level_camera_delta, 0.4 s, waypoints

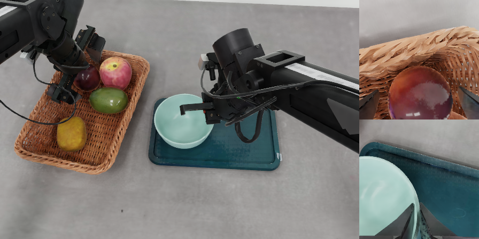R 63 553 364, -27 90 33, 95 20 24, 5. L -207 565 471, 6 95 30, 38 -30 87, 84. Camera 608, 0 84 54, 100 0 0

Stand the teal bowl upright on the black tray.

R499501502500501500496 L500500500500500500499
